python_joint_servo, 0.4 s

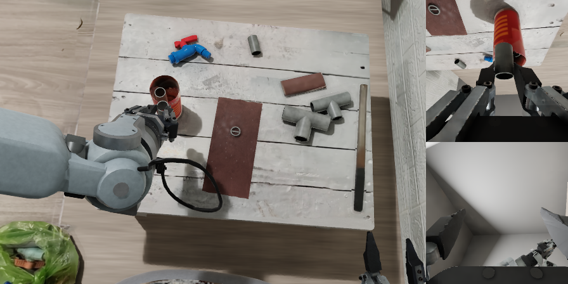R joints -130 65 39 121 113 -19 -56, 238 -245 522, 92 27 28, 19 33 -93, 85. L joints 134 48 -79 -130 50 14 62, 444 123 413, 62 -5 -78, 9 100 1, 21. Camera 129 -3 1239, 30 3 -95, 11 -99 0
right.servo_j([-2.270, 1.135, 0.673, 2.111, 1.972, -0.335, -0.977])
right.gripper.move(0.085)
left.servo_j([2.345, 0.839, -1.381, -2.266, 0.864, 0.243, 1.078])
left.gripper.move(0.021)

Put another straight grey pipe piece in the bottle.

left.servo_j([2.333, 0.838, -1.399, -2.255, 0.857, 0.248, 1.083])
left.gripper.move(0.000)
